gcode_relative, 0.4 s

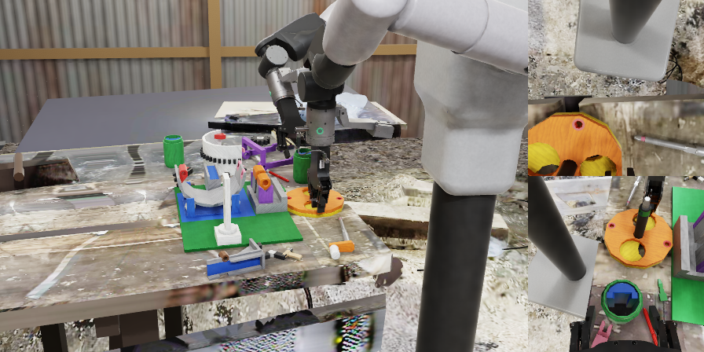R 315 -215 73, -21 66 -72, 96 29 -1, 64. L 303 5 29, 0 -3 -100, -18 98 -3, 19. Camera 489 1137 531, -6 -93 -36, -100 6 0

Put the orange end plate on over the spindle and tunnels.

T1 G91 G1 X-1.5 Y4.9 Z-6.1 A0.0 B0.0 C0.0 S64.2
T2 G91 G1 X0.1 Y-0.2 Z-6.5 A0.4 B-0.1 C0.0 S8.2
